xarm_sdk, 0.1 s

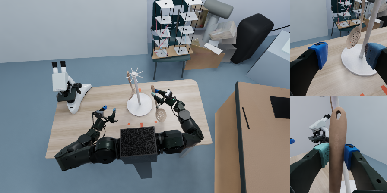R 358 -119 310, 62 76 17, 78 -60 -14, 23. L 296 170 270, 89 -43 -17, -43 -90 4, 54. Camera -174 -26 1219, 49 -3 -87, -11 -99 -2
right.set_servo_cartesian([357.5, -119.2, 309.6, -39.5, -76.9, -88.8])
right.set_gripper_position(213)
left.set_servo_cartesian([296.3, 169.7, 269.5, 166.9, -80.2, -12.6])
left.set_gripper_position(500)

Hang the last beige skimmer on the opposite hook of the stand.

right.set_servo_cartesian([359.7, -109.4, 337.5, -12.2, -71.9, -110.7])
right.set_gripper_position(0)
left.set_servo_cartesian([295.0, 169.2, 267.5, 166.5, -79.9, -12.3])
left.set_gripper_position(504)
